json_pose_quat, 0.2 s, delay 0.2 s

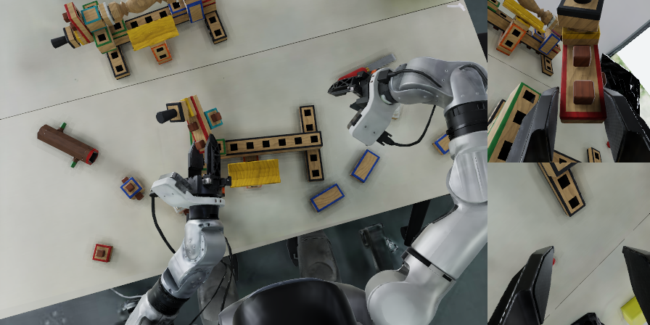R 338 -199 128, 25 40 -88, 50 72 47, 50. L 307 66 164, 98 -20 -7, -10 -72 68, 31. Camera 146 32 834, 16 -4 -99, -22 -98 0
{"right": {"position": [0.338, -0.199, 0.128], "rotation": [0.061, 0.287, 0.927, 0.235], "gripper": 0.050}, "left": {"position": [0.307, 0.066, 0.164], "rotation": [0.313, 0.703, 0.201, 0.607], "gripper": 0.031}}

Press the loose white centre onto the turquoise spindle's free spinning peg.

{"right": {"position": [0.329, -0.245, 0.110], "rotation": [0.103, 0.250, 0.952, 0.144]}, "left": {"position": [0.306, 0.067, 0.164], "rotation": [0.312, 0.704, 0.201, 0.606], "gripper": 0.000}}
